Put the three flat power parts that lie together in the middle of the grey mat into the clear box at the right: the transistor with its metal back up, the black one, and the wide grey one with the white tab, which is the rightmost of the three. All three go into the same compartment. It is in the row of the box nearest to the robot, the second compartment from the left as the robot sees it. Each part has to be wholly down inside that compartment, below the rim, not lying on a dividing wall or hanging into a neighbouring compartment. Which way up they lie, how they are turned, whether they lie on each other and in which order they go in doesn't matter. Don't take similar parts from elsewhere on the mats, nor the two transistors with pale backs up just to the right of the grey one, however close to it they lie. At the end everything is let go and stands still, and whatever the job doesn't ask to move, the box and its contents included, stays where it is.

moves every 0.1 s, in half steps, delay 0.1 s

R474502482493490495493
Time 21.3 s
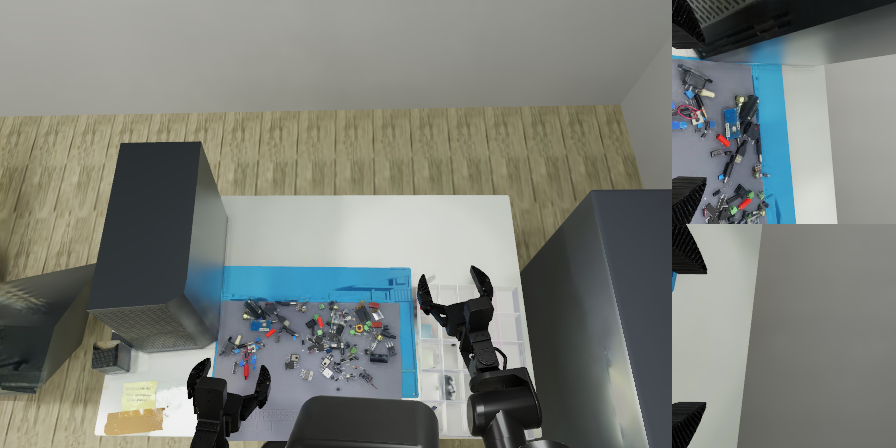C566 R561796356483528594598500518106e581753213 L448794303509557582599502487105e437727172

R450504465489480489493
R459500474493484493494e548486495
R459502472491484493490e554484501
R446506463487478487492
R453500470491482491494
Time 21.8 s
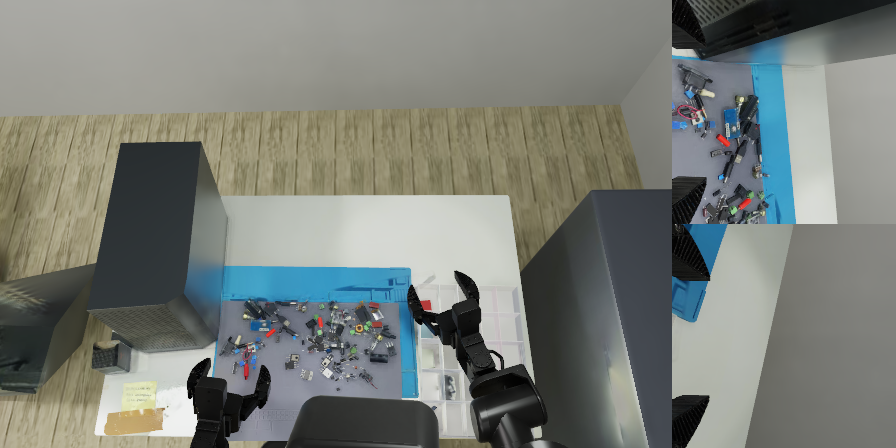C566 R551798349473538588595494532096e589751211 L448794303509557582599502487105e437727172

R453500470491482491490
R444504461487478487492
R453498470491482491494
R453496472491482493490
R444504463487476489492
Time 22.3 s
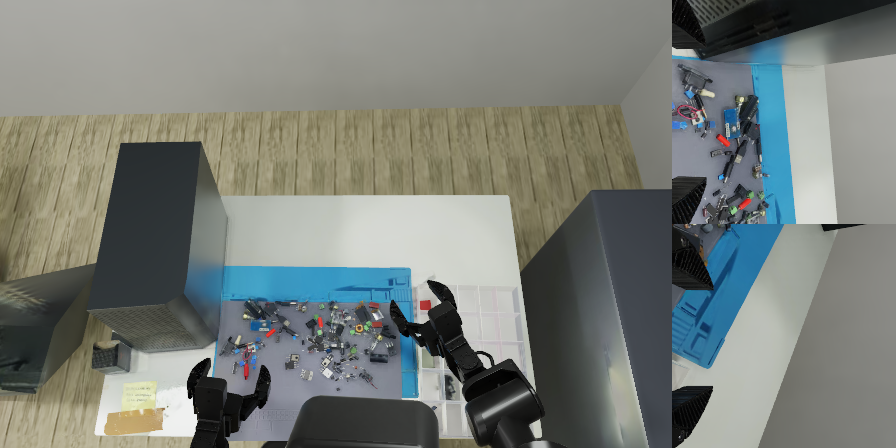C566 R539799340463550579587490548084e594749213 L448794303509557582599502487105e437727172

R453498472493482491494
R453496474493482491490
R444502463487478489491
R455496474491482493494
R453496474493482493490
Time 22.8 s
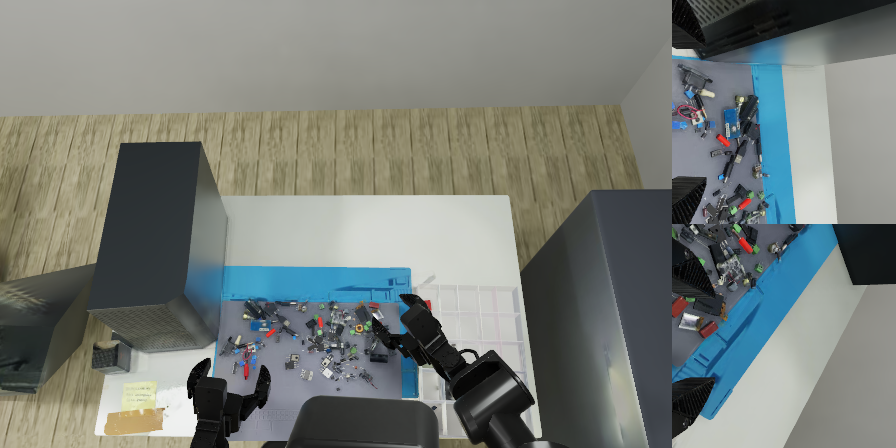C566 R527800331455561565576489564071e598749219 L448794303509557582599502487105e437727172

R446502465489478487492
R451496473491482491494
R451494475493482493490
R446502463489476489491
R453498472491480491494
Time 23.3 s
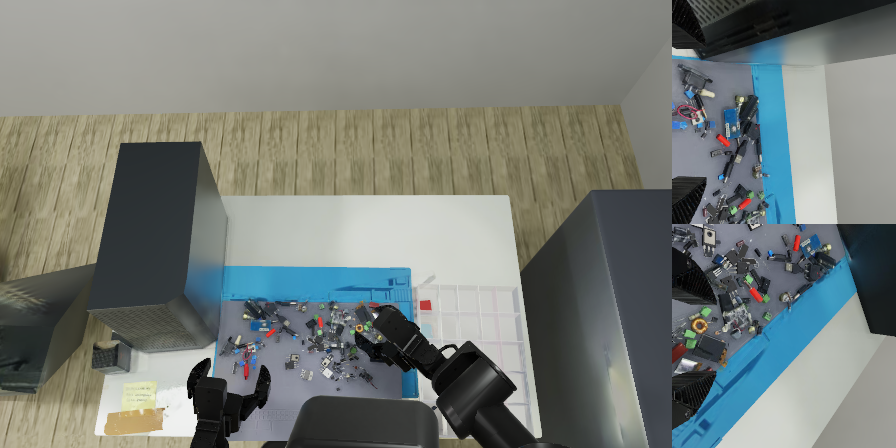C566 R515801322451571550563489577058e597750229 L448794303509557582599502487105e437727172

R453494476493482491490
R444498465489478489492
R451496475491482493494
R451496477493482493490
R446504463489478489491
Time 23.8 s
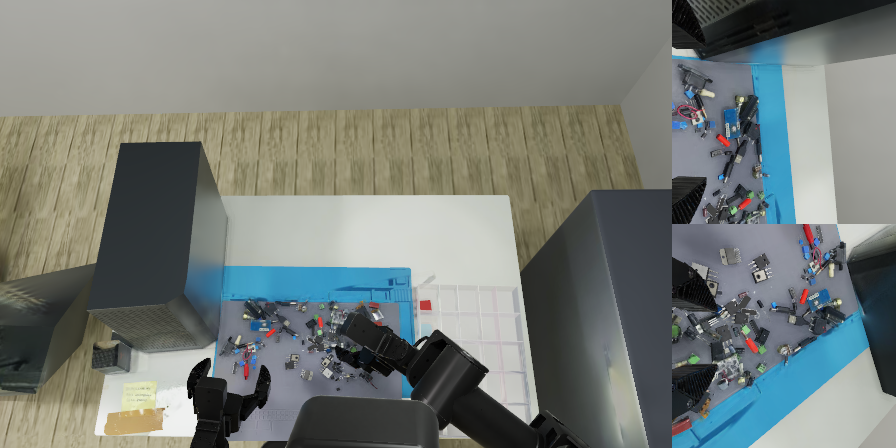C566 R502802314451580533547492588045e592752245 L448794303509557582599502487105e437727172

R453500472491482491494
R453502476491480491490
R446510465487476487492
R460506478491482491494
R468514485495490494494
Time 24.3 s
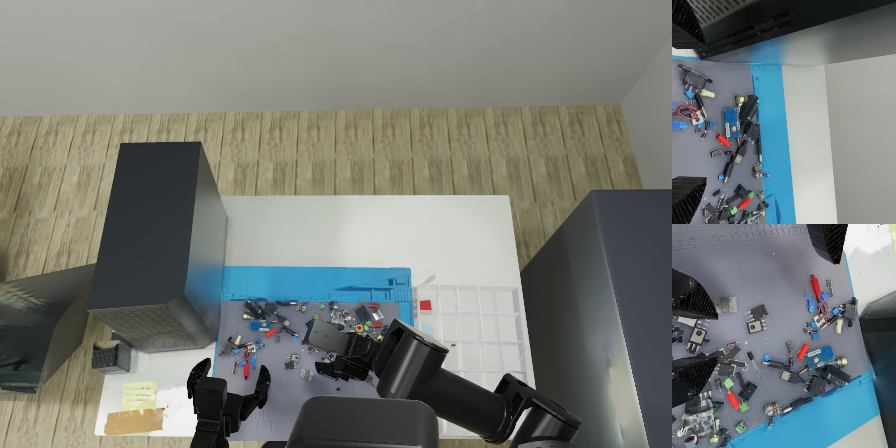C566 R491804305454587517531498595033e584751258 L448794303509557582599502487105e437727172

R472526483495492494495
R470526477496492496500
R478518484498494498500
R485516489
R487516495
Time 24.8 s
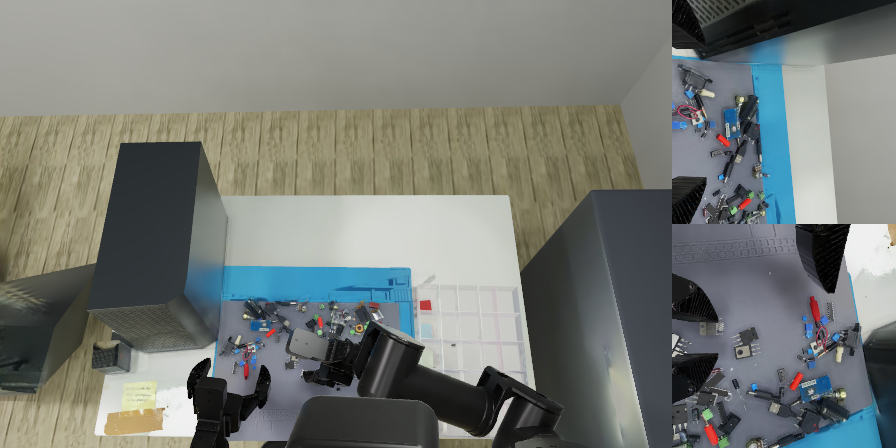C566 R485809301455589511525500597028e578751262 L448794303509557582599502487105e437727172

R489516495
R491516493
R493514495
R493514495
R493512495
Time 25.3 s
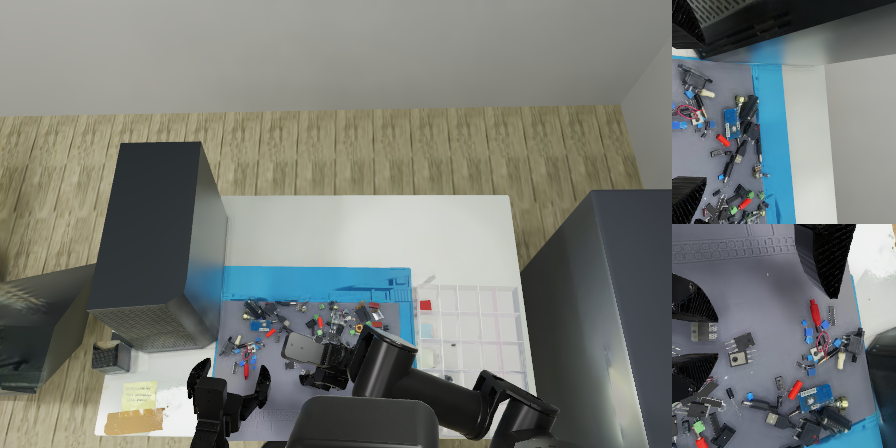C566 R482812300456589511525500597028e577752261 L448794303509557582599502487105e437727172

R493510495e499498508
R496504498e501496510
R503500506
hold
hold
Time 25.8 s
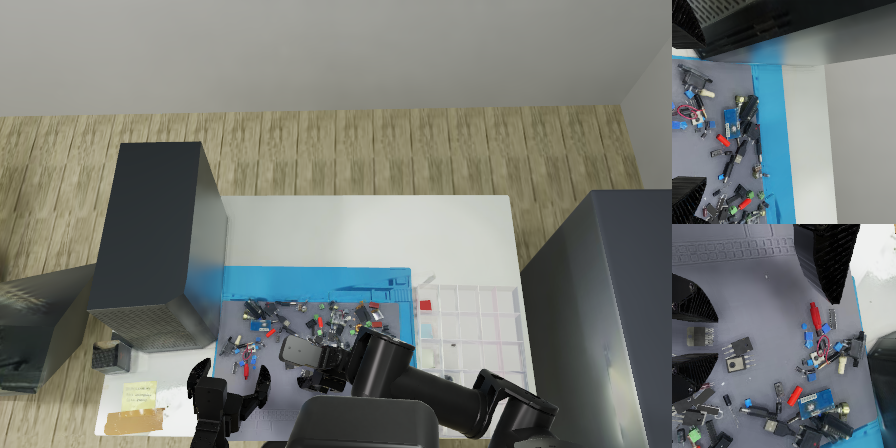C566 R482814299456589511525500597028e577752261 L448794303509557582599502487105e437727172

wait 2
R496506500
R494512499
R496512496
R498510496
R498510498
R500510498
